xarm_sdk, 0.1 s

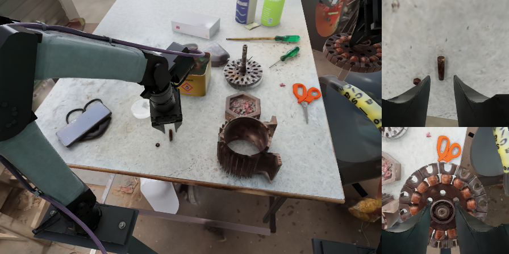R 369 -238 276, 61 12 -78, 19 -98 0, 30. L 273 172 40, 28 8 -96, 25 -97 -1, 31. Camera -86 6 564, 57 16 -81, 17 -98 -8
right.set_servo_cartesian([369.3, -238.2, 276.0, -179.9, -38.4, 10.7])
right.set_gripper_position(297)
left.set_servo_cartesian([273.1, 171.8, 39.6, -179.5, -16.9, 14.6])
left.set_gripper_position(299)

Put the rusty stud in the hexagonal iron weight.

right.set_servo_cartesian([369.4, -238.1, 276.3, -179.9, -38.5, 10.8])
right.set_gripper_position(0)
left.set_servo_cartesian([273.5, 171.5, 28.3, -179.4, -17.1, 14.7])
left.set_gripper_position(304)
